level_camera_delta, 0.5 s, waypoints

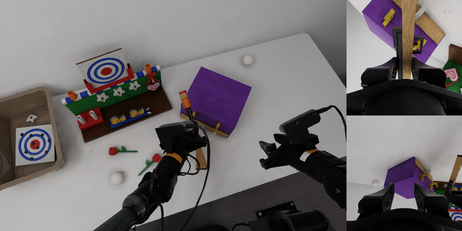R 258 568 163, -19 82 55, -90 7 -42, 38. L 53 622 223, 40 43 81, -80 59 9, 23. Camera 767, 0 92 39, 100 0 0

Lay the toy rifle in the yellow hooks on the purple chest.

R525500504500526505501 L522485521503476455477
